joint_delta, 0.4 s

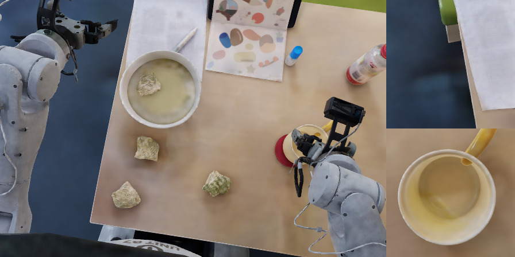R joints -95 -48 88 -131 -62 40 79, 364 -319 139, 52 -10 -85, -21 -98 -1, 120. L joints 68 -76 -85 -105 72 0 -61, 562 246 222, 81 -12 -58, -16 -99 -1, 120. Camera 213 -41 920, 17 2 -98, 14 -99 0

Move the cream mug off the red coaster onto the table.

R525521456497472560540500
